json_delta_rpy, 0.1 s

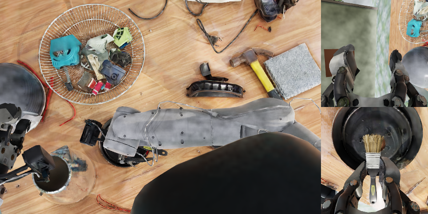R 339 61 65, 5 6 -100, 78 -63 1, 22. L 443 255 355, 79 -56 -24, -30 -3 -95, 59. Camera 180 26 1110, 21 -9 -97, -39 -92 0

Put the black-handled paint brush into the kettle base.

{"right": {"position": {"x": 3.5, "y": 2.0, "z": -0.7}, "rotation": {"roll": -0.2, "pitch": -0.2, "yaw": 0.0}, "grip": 0.00}, "left": {"grip": 0.50}}
